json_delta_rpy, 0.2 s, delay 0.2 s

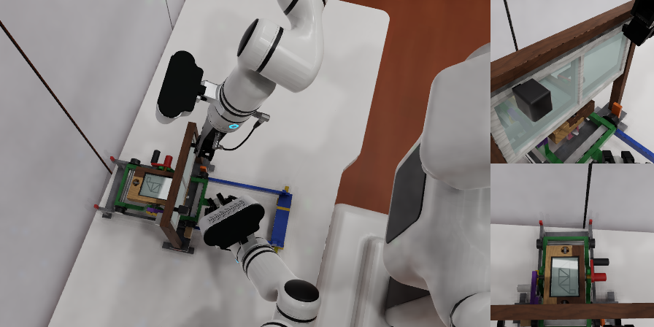R 397 -41 192, 34 3 -94, 9 -100 0, 14. L 357 17 74, 56 -53 -64, -69 -73 1, 13. Camera 227 260 949, 11 -36 -93, -96 -29 0

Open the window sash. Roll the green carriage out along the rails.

{"right": {"grip": 0.11}, "left": {"position": {"x": 7.8, "y": 0.4, "z": -0.1}, "grip": 0.11}}
